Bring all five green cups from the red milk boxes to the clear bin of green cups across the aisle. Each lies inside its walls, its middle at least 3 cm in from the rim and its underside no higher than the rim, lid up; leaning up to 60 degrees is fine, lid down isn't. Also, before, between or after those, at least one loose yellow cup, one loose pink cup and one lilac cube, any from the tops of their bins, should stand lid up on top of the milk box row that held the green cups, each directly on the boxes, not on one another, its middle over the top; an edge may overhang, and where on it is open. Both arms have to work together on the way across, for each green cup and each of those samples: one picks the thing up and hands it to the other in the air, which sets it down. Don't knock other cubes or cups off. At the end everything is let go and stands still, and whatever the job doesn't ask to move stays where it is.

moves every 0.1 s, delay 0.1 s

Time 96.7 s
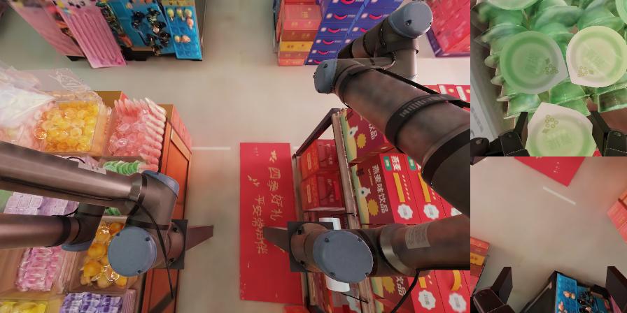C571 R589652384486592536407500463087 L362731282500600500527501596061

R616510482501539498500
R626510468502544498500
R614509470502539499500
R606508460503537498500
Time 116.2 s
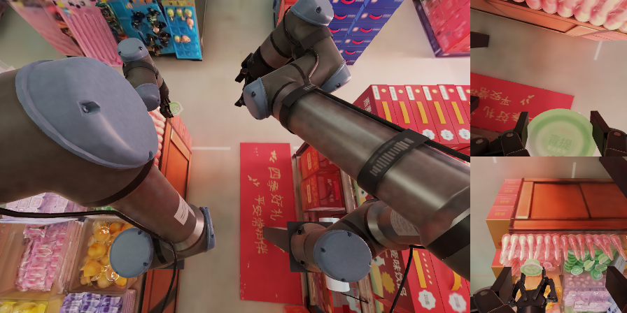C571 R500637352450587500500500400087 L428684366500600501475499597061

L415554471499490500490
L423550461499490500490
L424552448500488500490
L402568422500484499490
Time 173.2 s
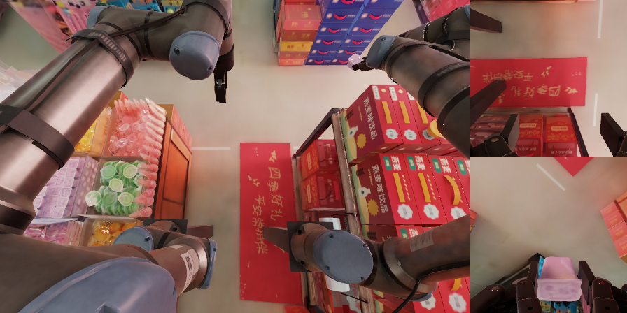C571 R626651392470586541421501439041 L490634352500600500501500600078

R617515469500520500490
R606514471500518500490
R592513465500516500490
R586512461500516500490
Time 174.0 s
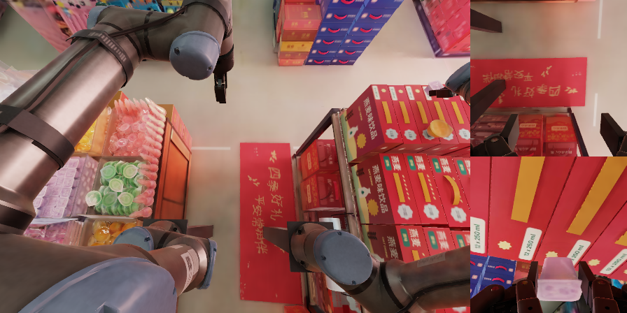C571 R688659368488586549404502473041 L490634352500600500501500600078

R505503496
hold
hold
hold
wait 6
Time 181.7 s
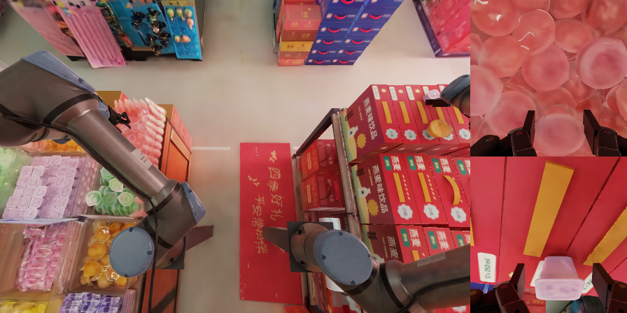C571 R691667366489586550403502475066 L348742373511599492412506454048

L501502499500500500482
L501502499
L501502499
L502502498
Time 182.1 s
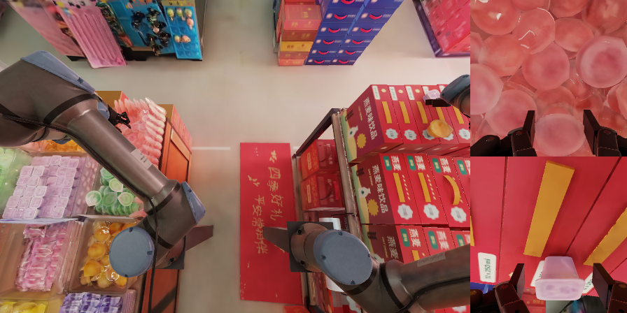C571 R691667366489586550403502475066 L348742373511599492412506454048

L502502498
L502502498
R500494500 L502498498
R500488500 L502494498
R500482500 L502490498
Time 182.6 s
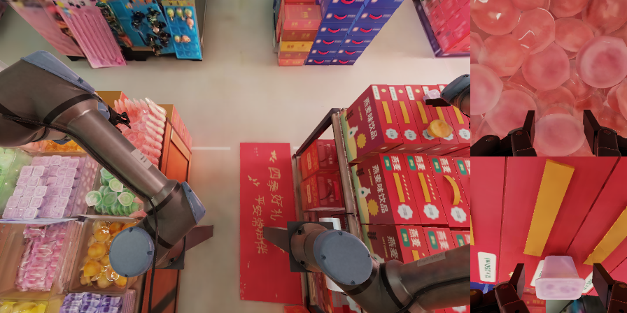C571 R691666366489586550403502475066 L348742373511599492412506454048

R500481500 L500488500
R500481500 L499488501
R500481500 L499488501
R500481500 L500488500
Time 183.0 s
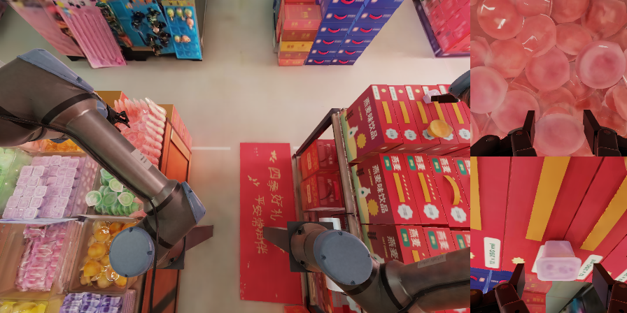C571 R691660366488586550403501475066 L348739373512599491412506454048

R500484500 L500489500
R500490500 L500491500
R500495500 L500491501
R500498500 L500491500
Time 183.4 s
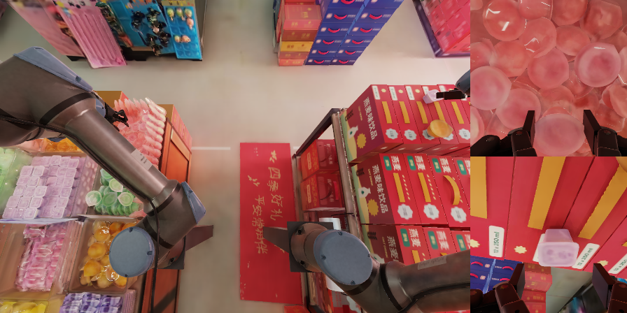C571 R691656366489586550403502475066 L348736373512599491412506454048

L500492500
L500493500
L499493500
L499493500
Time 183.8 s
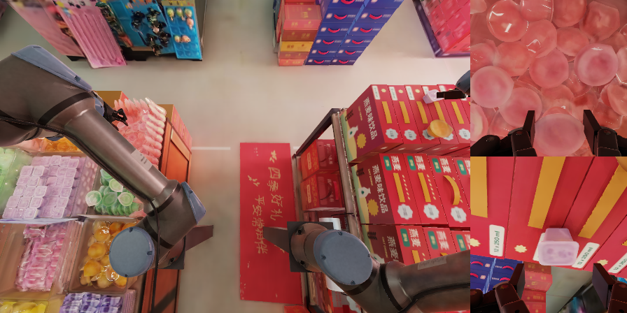C571 R691656366489586550403502475066 L348733373512599491412506454048

L499494500
L500495500
L500495500
L500495500
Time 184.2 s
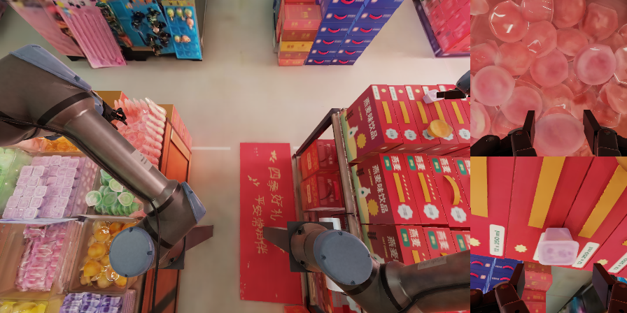C571 R691656366489586550403502475066 L348732373511599491412506454048

L499495500
L499495500
L499495500
L499495500
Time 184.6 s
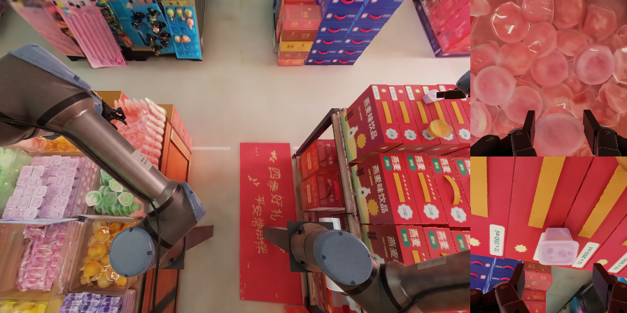C571 R691656366489586550403502475066 L348731373512599491412506454048

L500496500
L500496500
L500496500
L499495500
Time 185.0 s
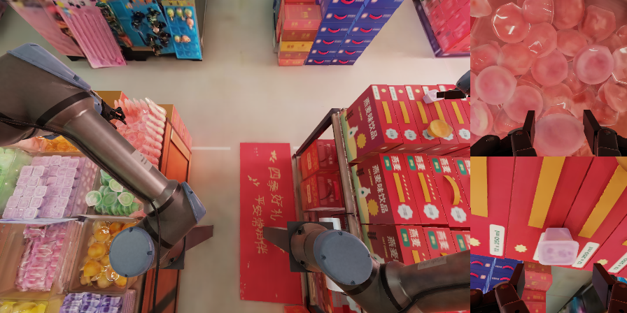C571 R691656366489586550403502475066 L348730373511599491412506454048

L499495500
L499496500
L500498500
L500498500
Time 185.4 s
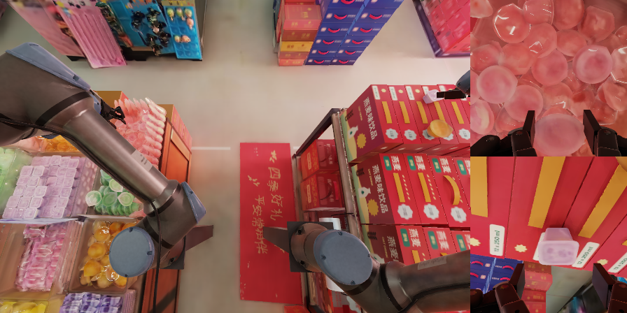C571 R691656366489586550403502475066 L348729373511599491412506454048

hold
L499498501
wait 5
L506494504500503500490
L523481513501510500490
L550463526502521500490
L579444535503532500490
L606430537504542500490
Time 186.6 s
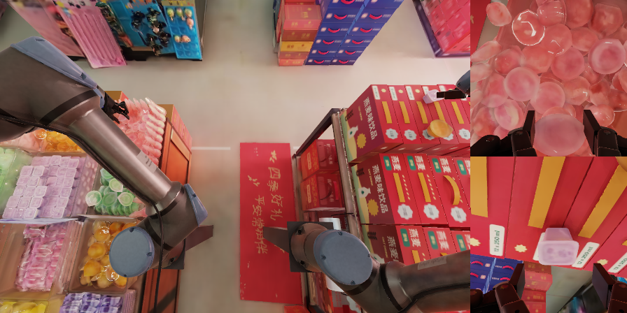C571 R691656366489586550403502475066 L359720379510599491405507469048

L628418531505550500490
L589445517503534500490
L598442508503537500490
L615436496503543500490
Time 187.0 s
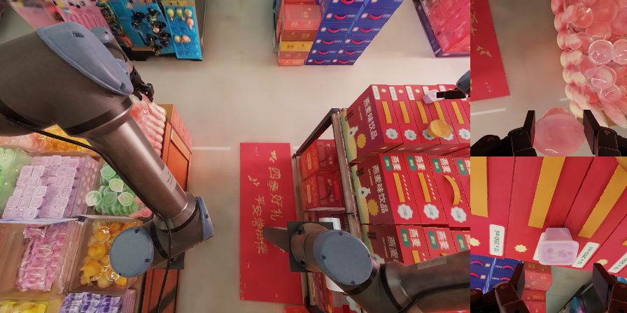C571 R691656366489586550403502475066 L396696389506600492402507519048

L604441495503539500490
L602443482503538500490
L609442467503543500490
L599447470503538500490
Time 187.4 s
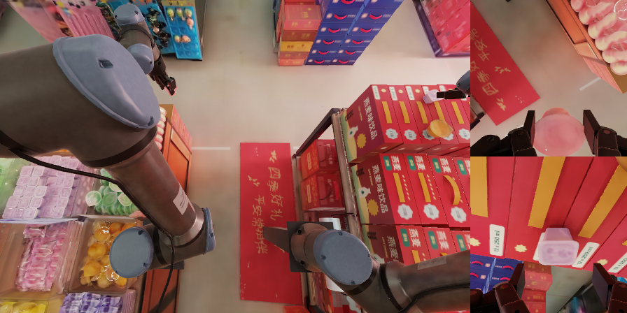C571 R691656366489586550403502475066 L434675386502600494423505563048

L588452461503536500490
L585455451502537500490
L607442431503549499490
L581455435502541500490
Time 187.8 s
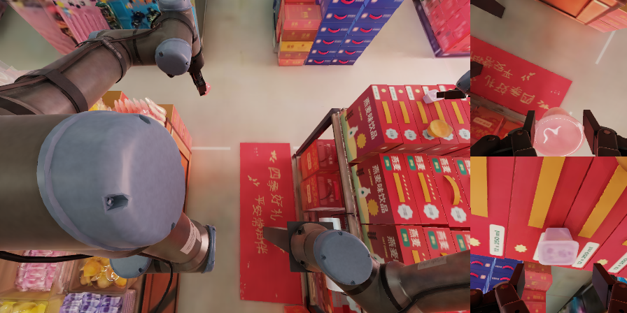C571 R691656366489586550403502475066 L470655370500600498465502594048

L558467446502531500490
L535481465501519500490
L514493484500508500490
L503500495
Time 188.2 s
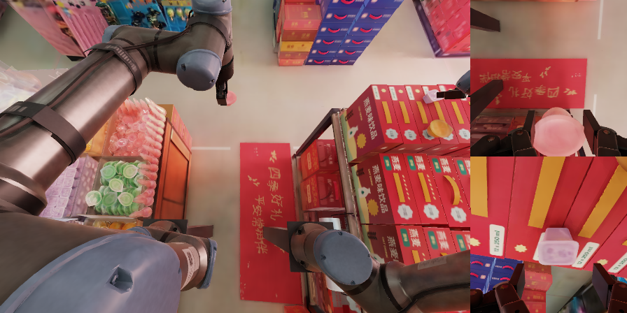C571 R691656366489586550403502475066 L490643353500600500500500600048

L500501498
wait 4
R494499504500499500500
R475496515500495500500
R447492531500490500500
R417489544500484500500
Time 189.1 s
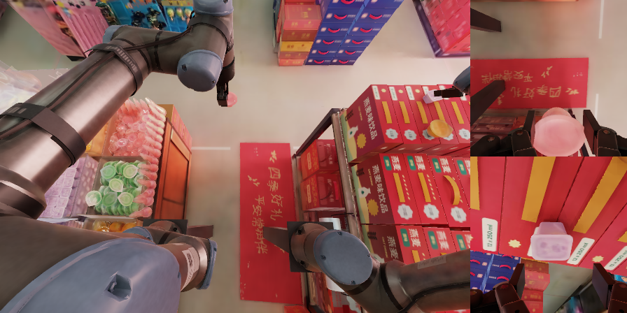C571 R686655369487586550404502472066 L490643352500600500501500600048

R391486551499480500500
R367484551499476500500
R347482545499473500500
R397488525500482500500
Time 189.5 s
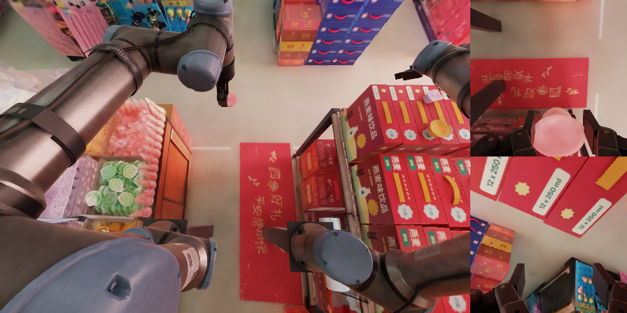C571 R646650386475586545414502449066 L490643352500600500501500600048

R389488517500480500500
R371487507499477500500
R383488506499479500500
R385489493499480500500
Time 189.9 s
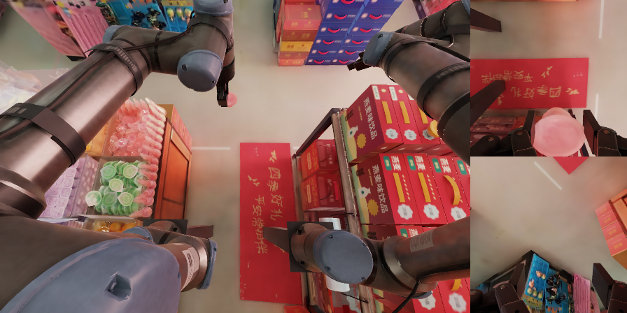C571 R600645392464586535432501427066 L490643352500600500501500600048

R376490481500477500500
R387491482500479500500
R397491472500479500500
R394492460499478500500
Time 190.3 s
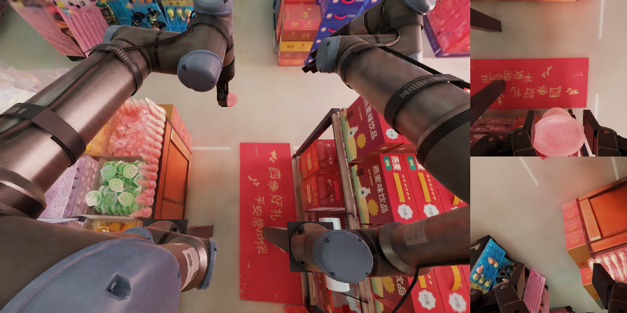C571 R562641387456586525452501412066 L490643352500600500501500600048

R404493463499480500500
R419494459499482500500
R423495453499482500500
R404494436499477500500
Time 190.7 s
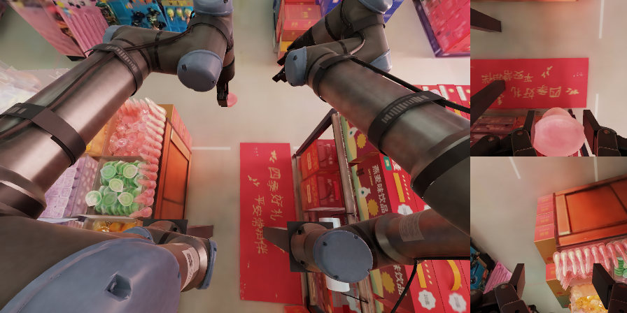C571 R529639373451586513475500403066 L490643352500600500501500600048

R426496444500481499500
R448498456500486499500
R469499472500491499500
R488500487500496500500
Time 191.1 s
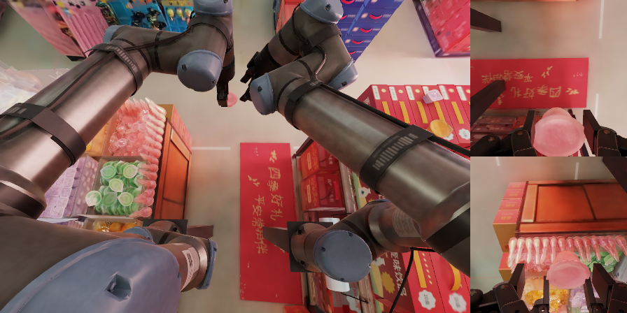C571 R503637354450587502497500400066 L490643352500600500501500600048

R497500497
hold
hold
hold
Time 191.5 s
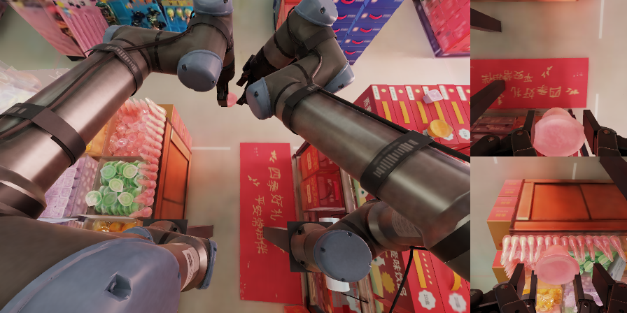C571 R502637352450587501499500400066 L490643352500600500501500600048

R499503500500500500510
R497506500500500500510
R497507500500500500510
R497507499
R498507499
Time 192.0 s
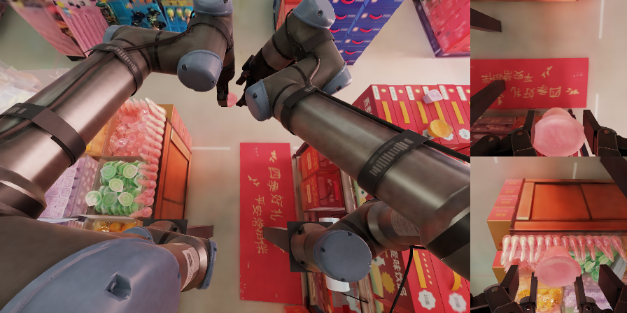C571 R501639352450587501499501400076 L490643352500600500501500600048

R497507499
R497506500
R497506500
R498506500
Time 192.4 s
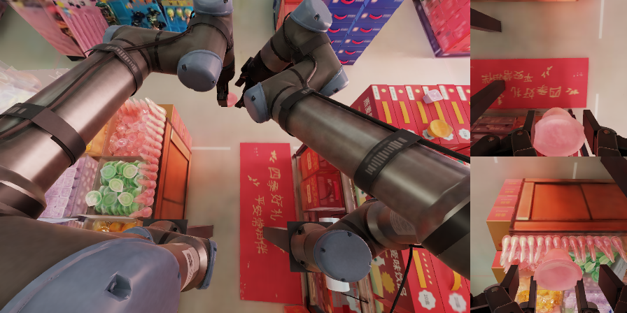C571 R500640352450587501499501400076 L490643352500600500501500600048

R498505499
R498504499
R498504499
R499504500
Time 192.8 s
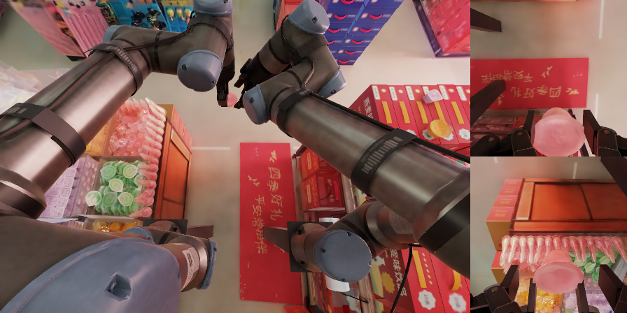C571 R499642352450587501499501400076 L490643352500600500501500600048

R499504500
R499504500
R498504499
R498504499
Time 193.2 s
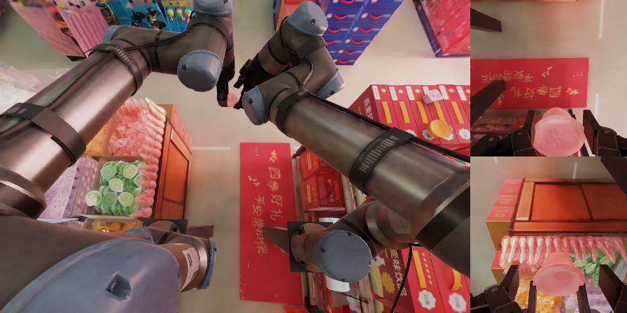C571 R499642352450587501499501400076 L490644352500600500501500600048

R498504499
R499504500
R499504500
R499504500
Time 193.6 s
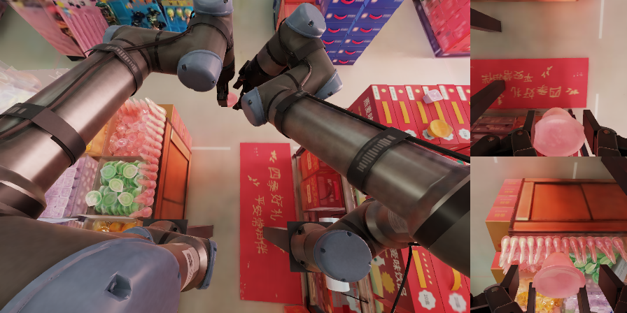C571 R498643352450587501499501400076 L490644352500600500501500600048

R499504499
R499503499
R500502499
hold
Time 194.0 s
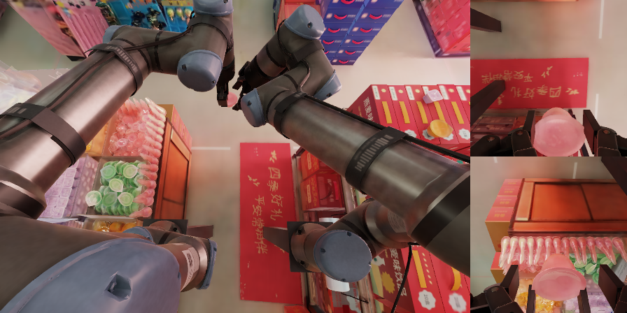C571 R498644352450587501499501400076 L490644352500600500501500600048

hold
R500501500499500500460
R500501500499500500460
R500500500499500500460
R500499500500500500469
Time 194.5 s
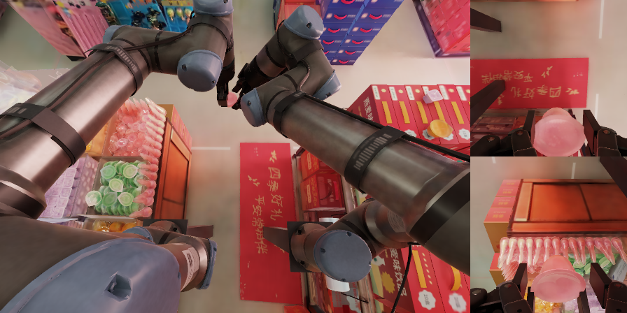C571 R498644352450587500500500400055 L490644352500600500501500600048

R500499501500500500483
R500499501501500500485
R500499501501500500485
R500499501501501500485
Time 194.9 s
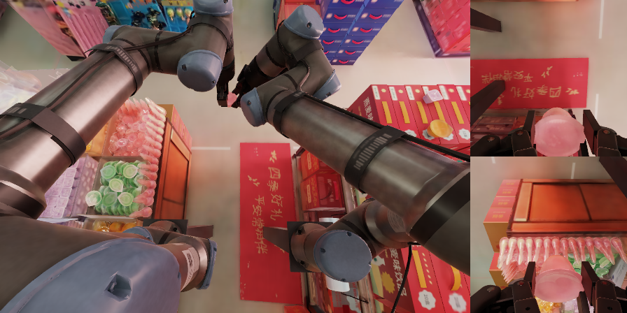C571 R498644352450587500500500400046 L490643352500600500501500600048

hold
hold
hold
hold
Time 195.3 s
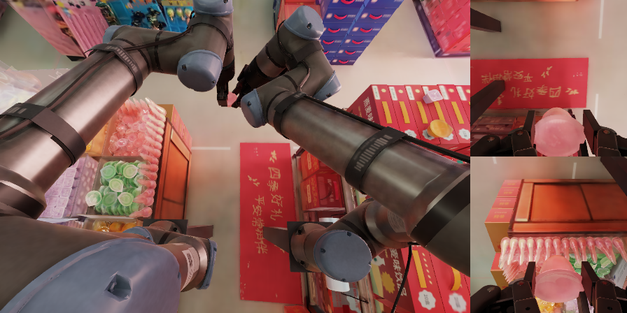C571 R498644352450587501499500400046 L490643352500600500501500600048

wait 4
L500500500500500500530
L500500500500500500530
L500500500500500500530
L500500500500500500522
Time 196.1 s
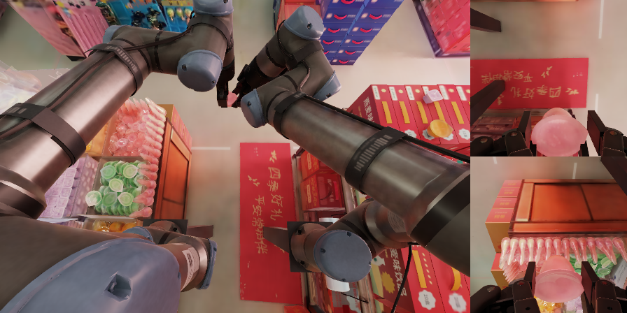C571 R498644352450587501499500400046 L490643352500600500501500600062

L500500500500500500510
hold
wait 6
R500497500 L500494500
R500494500 L500488500
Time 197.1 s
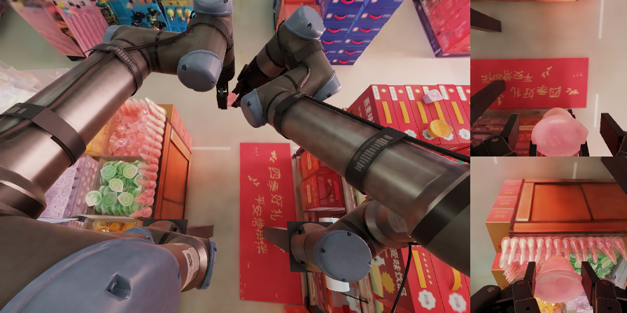C571 R498644352450587501499500400045 L490643352500600500501500600078

R500491500 L500483501
R500491500 L500482501
R500491500 L500482501
R500491500 L500481501
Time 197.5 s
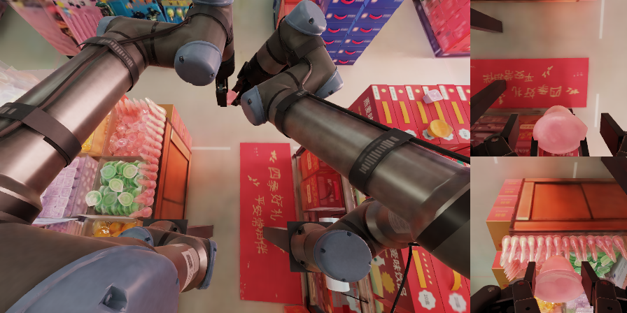C571 R498641352450587501499500400045 L490639352499600499501501600078

R500493500 L500485501
R500497500 L500491501
L500497501
hold
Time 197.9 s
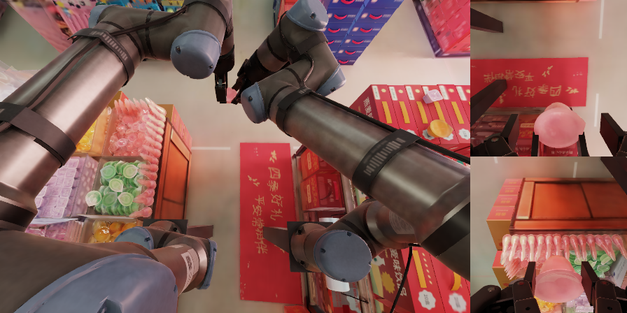C571 R498639352450587501499500400045 L490635352499600499501501600078

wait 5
R506501505499502500490
R525504520498510498490
R554508541497522497490
R587512560496535495490
R618515569496545495490
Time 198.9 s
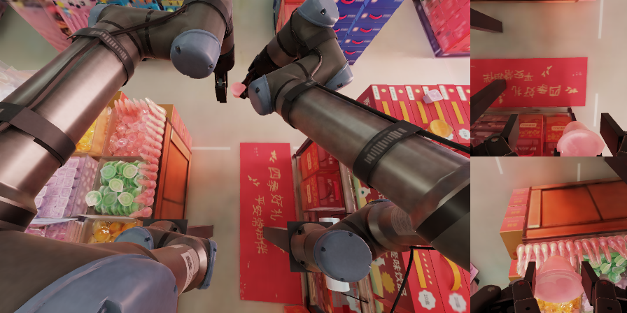C571 R509641361453588507482498402045 L490634352500600500501500600078

R646517568495553494490
R602512542497536496490
R616512533497539497490
R640514525497545497490
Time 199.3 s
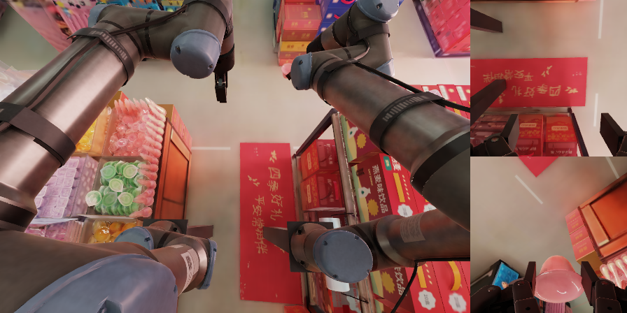C571 R552646382467591524434496425045 L490634352500600500501500600078

R628512521497541498490
R629512506498541498490
R641512492498544498490
R627512491498539498490
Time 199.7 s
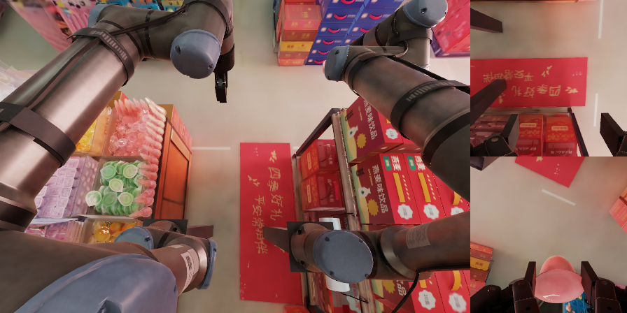C571 R598651388485593534405497468045 L490634352500600500501500600078

R616510479499536499490
R614510469500536499490
R603509470500532499490
R580507470500526499490
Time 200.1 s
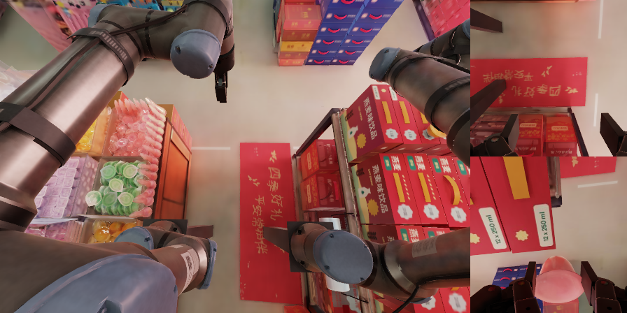C571 R644655380505594535402498518045 L490634352500600500501500600078

R565505471500521499490
R567506469500522499490
R529502486500509499490
R507501497
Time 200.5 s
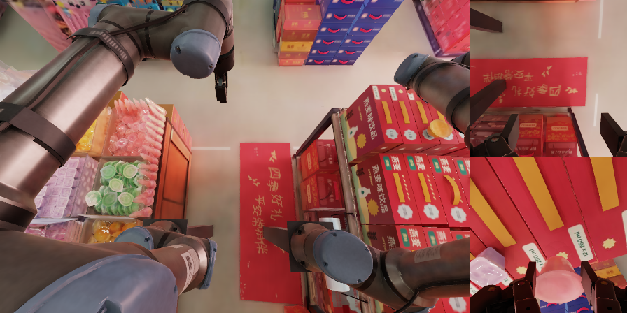C571 R667657370514593532409500542045 L490634352500600500501500600078

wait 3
R500503500
R500507499
R500510499
R500511499
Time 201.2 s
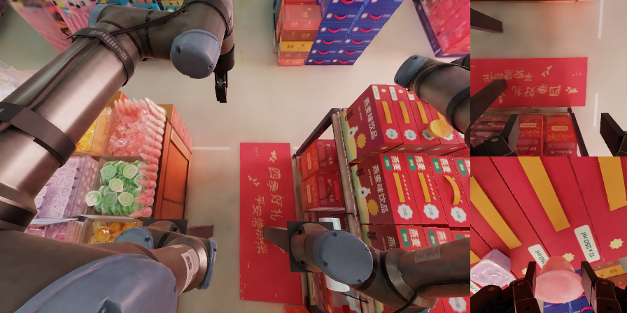C571 R668658370515593532410500543045 L490634352500600500501500600078

R500511499
R500511499
R500510499
R500509499
